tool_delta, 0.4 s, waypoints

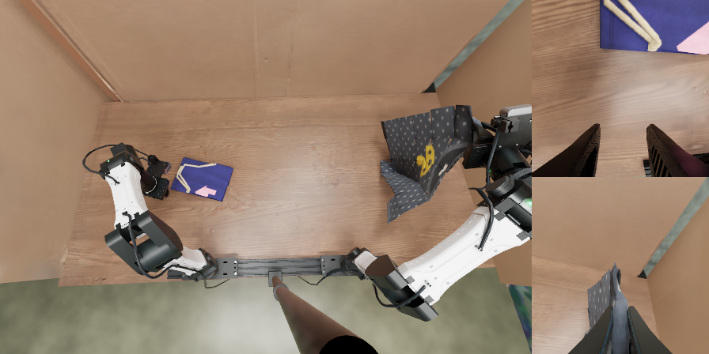R 479 462 280, 11 33 94, 95 -32 0, 12. L -383 795 221, 0 100 -1, 98 0 -19, 39. Camera 930, -1 94 33, 100 1 0

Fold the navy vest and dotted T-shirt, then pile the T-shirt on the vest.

R562542485475498486488 L500500500500500500501
